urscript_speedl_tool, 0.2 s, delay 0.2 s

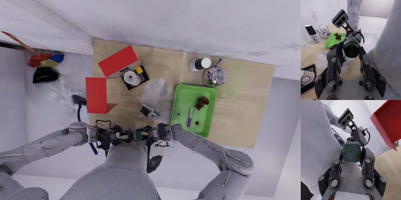R -61 638 -303, -92 -38 11, -17 63 76, 51. L -101 623 -300, 99 7 -9, -9 -8 -99, 40. Camera 912, 1 98 -18, 100 -1 0

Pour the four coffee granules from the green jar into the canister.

speedl(in_tool([-0.001, 0.002, 0.000, -0.01, 0.00, -0.79]), a=5) # right
rq_move(233) # right
speedl(in_tool([0.000, 0.003, -0.002, 0.18, -0.01, -0.66]), a=5) # left
rq_move(255) # left
